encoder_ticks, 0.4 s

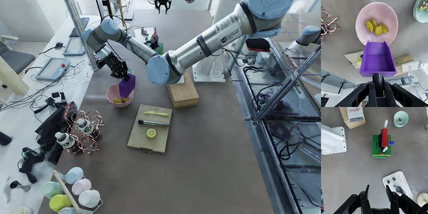R joints 57 -68 136 -129 126 -40, 403 -358 339, 0 0 -100, 99 -14 0, 54. L joints -65 -152 -61 -31 -127 22, 613 377 279, -58 25 -77, -40 -92 0, 23. Camera 397 1114 1000, 1 -59 -81, -100 -2 1
2699,1269,3593,578,3477,1595,54,1307,323,1352,1693,603,2299,23

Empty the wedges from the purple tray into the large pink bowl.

2699,1269,3593,578,3477,1595,54,1318,675,851,1419,547,2028,0
